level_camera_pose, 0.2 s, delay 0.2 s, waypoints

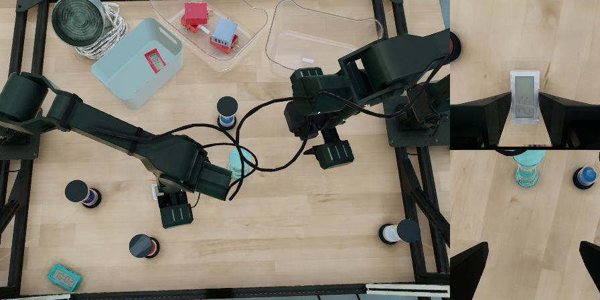R 157 737 246, -33 94 -8, -26 -1 96, 79. L -121 867 157, -20 98 -4, -21 0 98, 33. Camera 909, 1 96 27, 100 -1 0
R539684311467594492474499596079 L470717289480598496479500598033

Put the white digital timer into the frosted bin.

R539684311467594492473499596079 L470714297480598496479500598000
